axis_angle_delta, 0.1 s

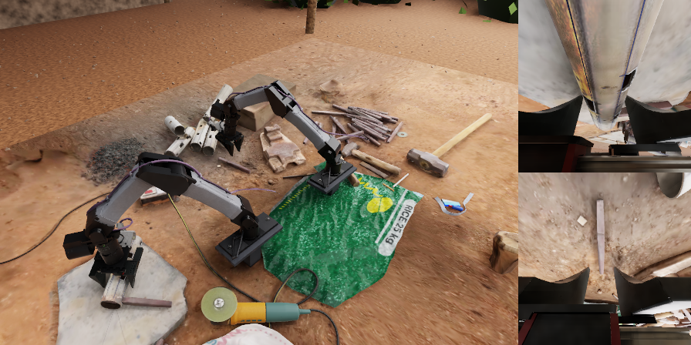R 465 -97 89, 15 4 -99, 16 -99 -2, 50. L 187 633 72, 8 -5 -100, -71 -71 -2, 86. Camera -538 734 966, 56 -56 -61, -71 -71 0

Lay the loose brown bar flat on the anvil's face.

right position: -0.3 0.2 -1.2; rotation: -0.78 0.63 -0.02 1.8; gripper: 5.0
left position: -0.1 0.1 0.2; rotation: 0.33 -0.22 0.92 0.6; gripper: 8.7
